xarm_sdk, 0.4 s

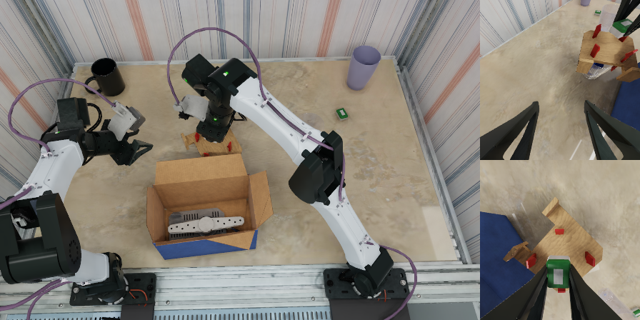R 343 63 169, 11 21 -97, 92 -39 2, 26. L 343 245 156, 49 -59 -65, -77 -64 0, 60. Camera -169 -2 936, 50 0 -87, -2 -100 -1
right.set_servo_cartesian([342.8, 62.6, 169.1, 178.8, -13.9, 67.2])
right.set_gripper_position(239)
left.set_servo_cartesian([342.6, 245.3, 155.6, 179.6, -49.8, -49.7])
left.set_gripper_position(562)

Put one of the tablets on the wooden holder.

right.set_servo_cartesian([342.8, 62.3, 173.8, 178.9, -13.8, 66.7])
right.set_gripper_position(142)
left.set_servo_cartesian([342.4, 245.1, 155.4, 179.5, -49.8, -49.6])
left.set_gripper_position(564)
